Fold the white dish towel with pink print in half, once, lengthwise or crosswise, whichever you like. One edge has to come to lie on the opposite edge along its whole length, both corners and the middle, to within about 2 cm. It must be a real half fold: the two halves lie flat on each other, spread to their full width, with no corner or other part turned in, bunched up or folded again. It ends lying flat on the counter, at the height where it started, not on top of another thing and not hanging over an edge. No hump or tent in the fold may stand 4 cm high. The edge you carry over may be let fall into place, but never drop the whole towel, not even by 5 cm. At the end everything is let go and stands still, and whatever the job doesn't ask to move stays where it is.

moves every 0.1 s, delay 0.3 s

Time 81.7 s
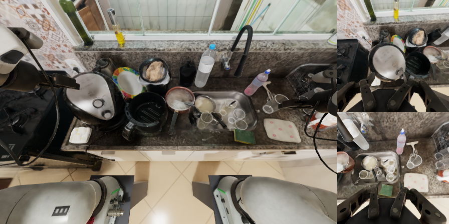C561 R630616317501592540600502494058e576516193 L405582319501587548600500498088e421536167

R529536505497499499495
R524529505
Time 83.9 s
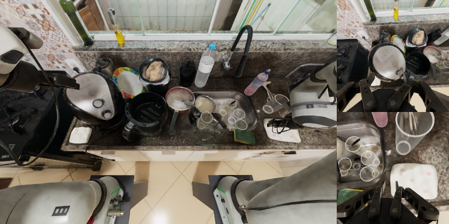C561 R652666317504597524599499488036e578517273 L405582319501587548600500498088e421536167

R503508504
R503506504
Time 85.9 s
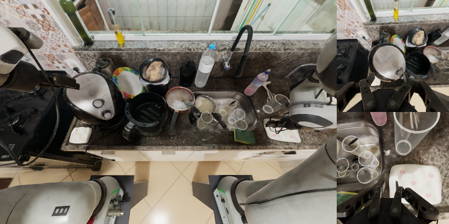C561 R652670318503596526599500488036e579521278 L405582319501587548600500498088e421536167

R503509500
R503509500
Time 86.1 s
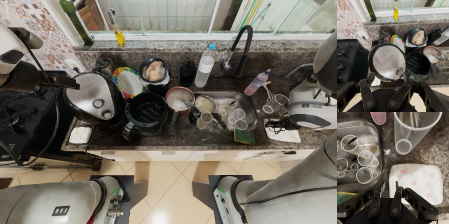C561 R652671318503597526599500488036e579521279 L405582319501587548600500498088e421536167

R502509500
R502509500
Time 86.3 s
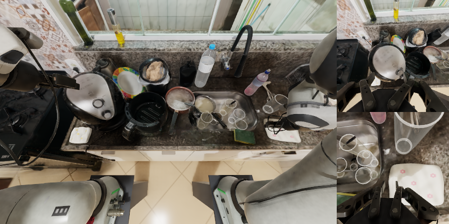C561 R653672318503597526599500488036e579522280 L405582319501587548600500498088e421536167

R502509500
R502509500
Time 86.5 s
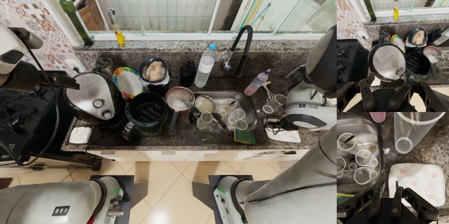C561 R653674318504597526599500488036e579523281 L405582319501587548600500498088e421536167

R502509500
R502510500
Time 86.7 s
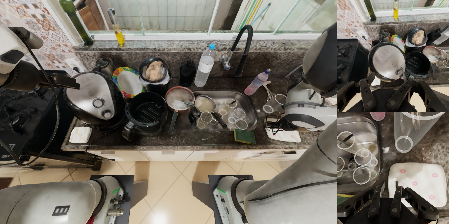C561 R653675318504597526599499488036e579524283 L405582319501587548600500498088e421536167

R500500500
R500500500500500500500
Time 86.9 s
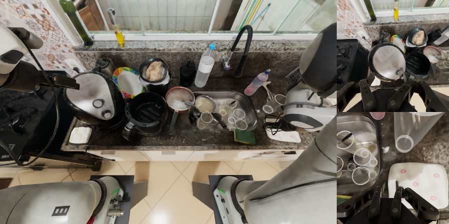C561 R653676318504596526599499488036e579525283 L405582319501587548600500498088e421536167

hold
hold
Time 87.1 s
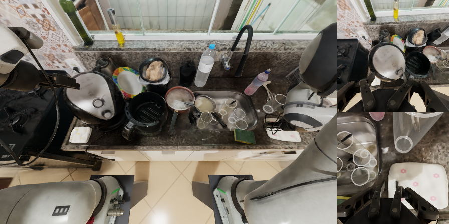C561 R653676319504596527599499488036e580525284 L405582319501587548600500498088e421536167

R499501499500500500463
R499501499500500500463
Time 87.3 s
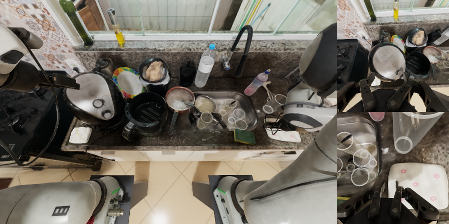C561 R653676319504596527599499488036e580525284 L405582319501587548600500498088e421536167

R499501499500500500466
R497503496499500501481
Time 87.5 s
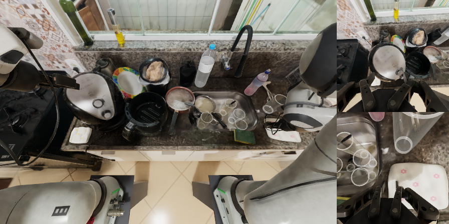C561 R654676319504596527599499488034e580525284 L405582319501587548600500498088e421536167

R496504495499500501491
R497503495499500501491
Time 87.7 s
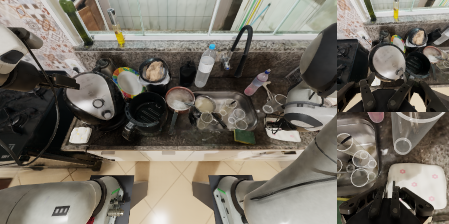C561 R654675320505596528599499488009e580525284 L405582319501587548600500498088e421536167

R497503496499500501491
R497503496
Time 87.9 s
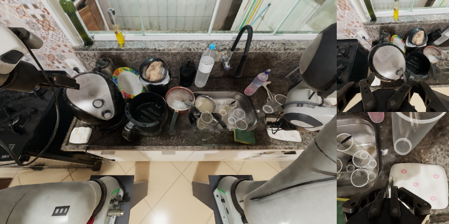C561 R654676320505596527599499488009e580525284 L405582319501587548600500498088e421536167

R497503496
R497502496
R494494496498500502491
R490485495497500504491
R481468496498500507491
R472452498500501509491
R465438503503502511491
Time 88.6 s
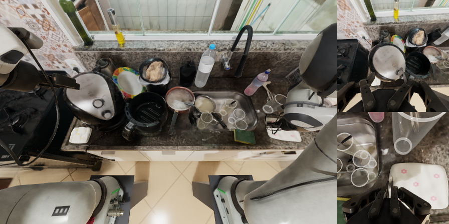C561 R654676319504596526599499489009e580525283 L405582319501587548600500498088e421536167

R461429508506502512491
R465432510509502514491
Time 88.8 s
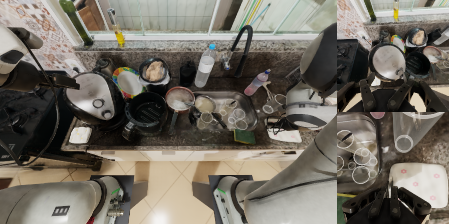C561 R653673317501598521599501490009e578522280 L405582319501587548600500498088e421536167

R470439511511503516491
R484454511512503517491
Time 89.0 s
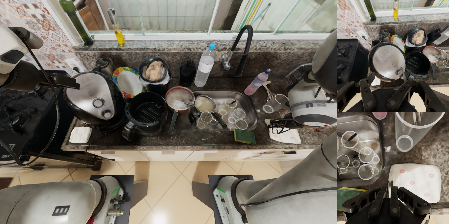C561 R651665316499598518599503490009e578517271 L405582319501587548600500498088e421536167

R498463512513503517491
R513476509511503515491
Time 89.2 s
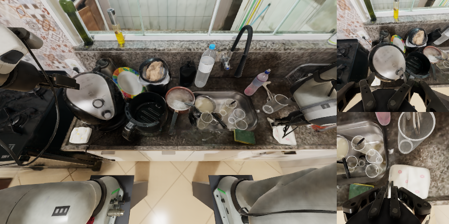C561 R649658315496599516599505490009e580512261 L405582319501587548600500498088e421536167

R519487510506501509491e480508548
R527498512504500507491e473518584
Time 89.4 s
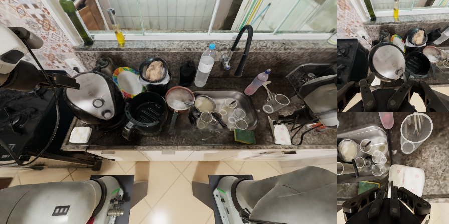C561 R646652315486596522598517488009e588509246 L405582319501587548600500498088e421536167

R531511513504499508491e476530609
R540522511504499510491e484541626
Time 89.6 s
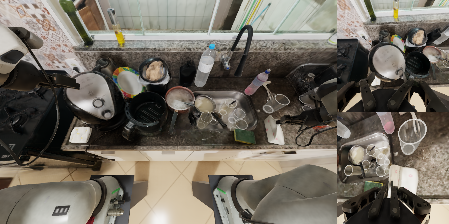C561 R649649314481595526597523487009e591509242 L405582319501587548600500498088e421536167

R540524509504500510491e484543627
R547536506503500511491e492553638
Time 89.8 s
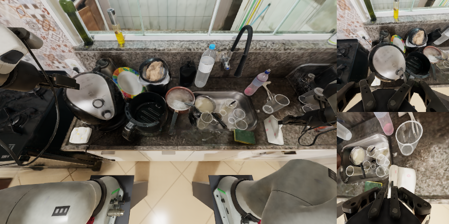C561 R650649314480595526596524488009e592509243 L405582319501587548600500498088e421536167

R552549503503500511491e499563648
R556554501501500509491e499567652
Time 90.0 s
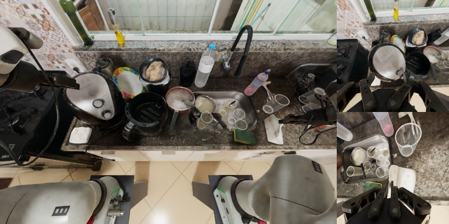C561 R652648315479594527596525488009e594509243 L405582319501587548600500498088e421536167

R548550502500500507491e489564650
R545545503499500505491e480564651
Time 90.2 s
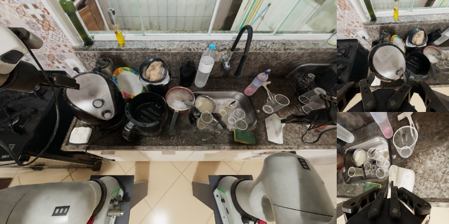C561 R655649315475593529595529489009e598511244 L405582319501587548600500498088e421536167

R538534505499500503491e466561648
R534523506e454556645
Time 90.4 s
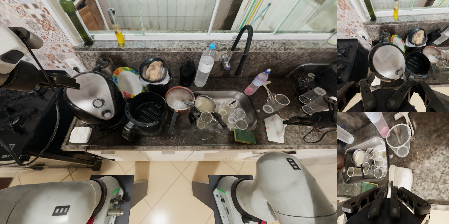C561 R662655314472591529594532489009e606514246 L405582319501587548600500498088e421536167

R529514504e444550642
R525513502e440549643
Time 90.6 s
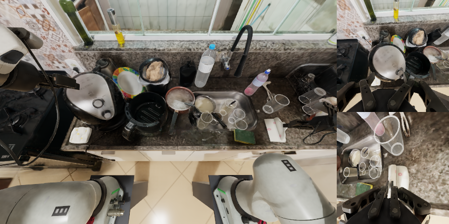C561 R665660314470591530593534488009e612518248 L405582319501587548600500498088e421536167

R522514500e438548644
R520515499e437549644
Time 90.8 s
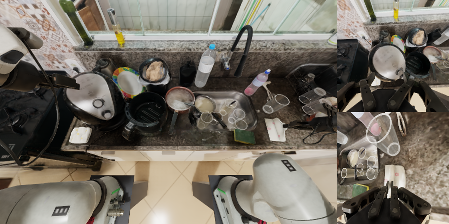C561 R669663315470590530593535488009e616521249 L405582319501587548600500498088e421536167

R519516499e437549645
R517518499e436550646
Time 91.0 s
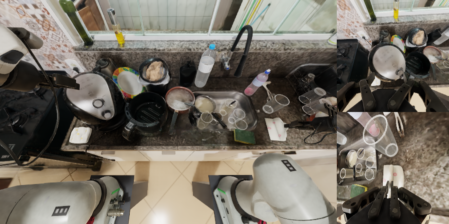C561 R671663315470590530593535488009e618522250 L405582319501587548600500498088e421536167

R516519499e436550648
R514521499e436551649
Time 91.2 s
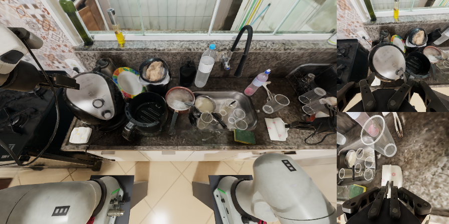C561 R672664315470590530593535488009e619522250 L405582319501587548600500498088e421536167

R513521499e435551649
R511519499e433549649
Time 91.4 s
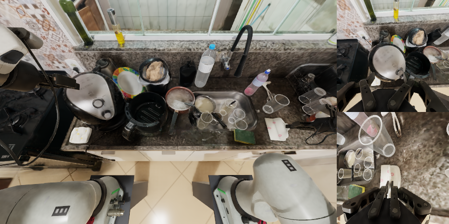C561 R674665315470590530593535488009e620523250 L405582319501587548600500498088e421536167

R511517499e431548649
R511514500e428546648
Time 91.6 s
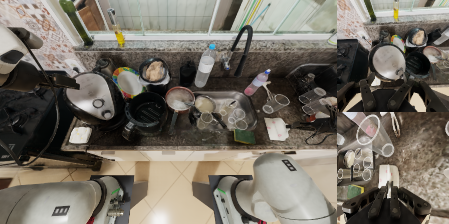C561 R674666315470590531593535488009e621524250 L405582319501587548600500498088e421536167

R512511500e427544648
R512510500e426544647
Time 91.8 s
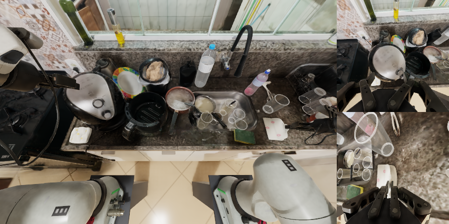C561 R674667314469590530593536488009e622525250 L405582319501587548600500498088e421536167

R512509500e425543647
R511509500e425543647
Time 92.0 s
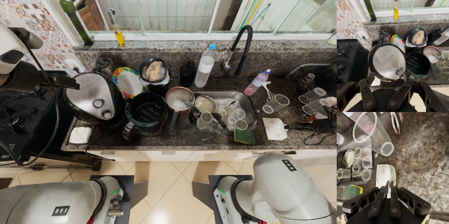C561 R674668314469590530592536488009e622525250 L405582319501587548600500498088e421536167

R509507501e423541647
R505505501e420539646
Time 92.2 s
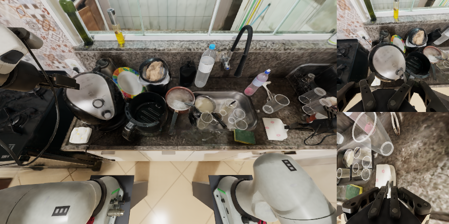C561 R675668314469590529593535489009e623526250 L405582319501587548600500498088e421536167

R502502501e417536646
Re415534645
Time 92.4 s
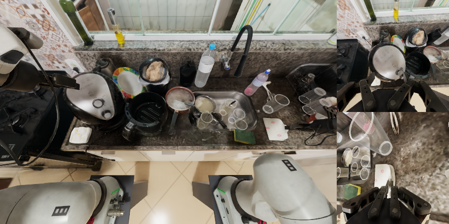C561 R676670314469591529593535490009e624527250 L405582319501587548600500498088e421536167

R499498500e414533645
R499497500e413533645
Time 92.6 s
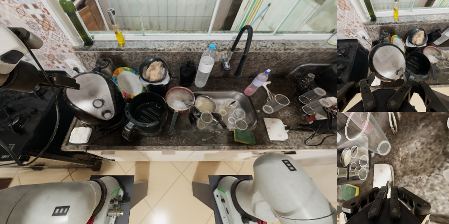C561 R677670314469591529593535489009e625527251 L405582319501587548600500498088e421536167

R498497500e413533645
R498497500e413533645
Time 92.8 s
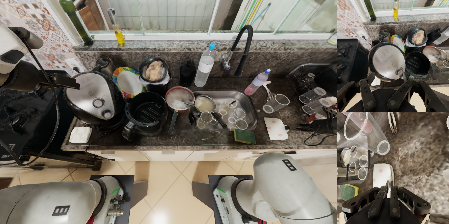C561 R677671314469591529593535489009e625528251 L405582319501587548600500498088e421536167

R498497500e413533645
R498497500e413533645
R498497500e413533645
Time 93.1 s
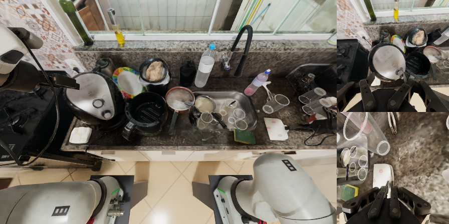C561 R677671314470591529593535489009e625528251 L405582319501587548600500498088e421536167

R498497500e413533644
R499497499e414533644
